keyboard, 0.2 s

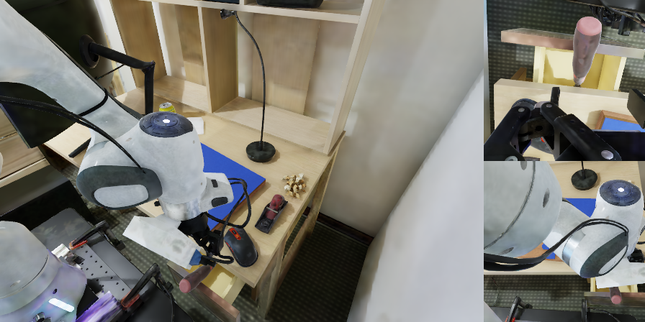R -110 519 288, 0 100 0, -88 0 47, 71. Camera 616, -1 65 76, 100 1 0

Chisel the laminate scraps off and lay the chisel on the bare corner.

> a2 f10 s2 x1
